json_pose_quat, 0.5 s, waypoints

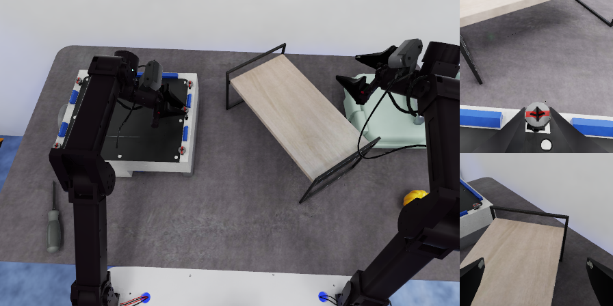R 507 -291 307, 62 70 -35, 74 -67 -3, 88. L 483 130 164, 2 -81 -58, -100 -5 4, 19. Camera -6 6 861, 45 -1 -89, 0 -100 1
{"right": {"position": [0.507, -0.291, 0.307], "rotation": [0.241, -0.754, -0.326, -0.516], "gripper": 0.088}, "left": {"position": [0.483, 0.130, 0.164], "rotation": [0.326, 0.651, -0.607, 0.318], "gripper": 0.019}}

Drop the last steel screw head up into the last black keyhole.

{"right": {"rotation": [0.241, -0.754, -0.327, -0.517]}, "left": {"position": [0.484, 0.131, 0.151], "rotation": [0.323, 0.647, -0.611, 0.322], "gripper": 0.000}}
